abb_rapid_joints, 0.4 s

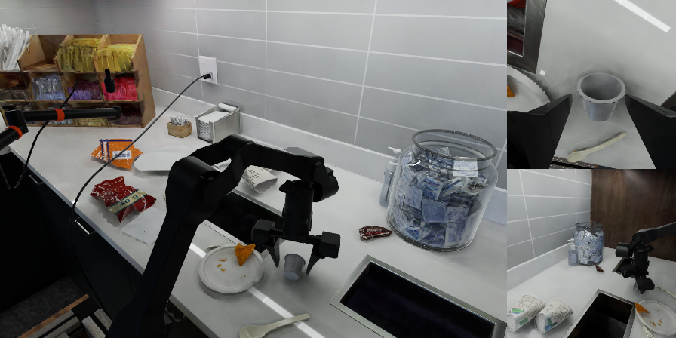R joints -2 121 93 -70 4 -29, 368 -30 29, -14 -7 -99, 46 -89 0, 64. Camera -63 -350 567, 61 63 -48, 71 -70 -1
MoveAbsJ [-2.4,121.5,93.4,-69.6,4.4,-29.2], vmax, fine, tool0;
g_MoveTo 64.4;

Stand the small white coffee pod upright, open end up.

MoveAbsJ [0.2,134.2,110.7,-86.5,10.3,-24.4], vmax, fine, tool0;
g_MoveTo 64.3;
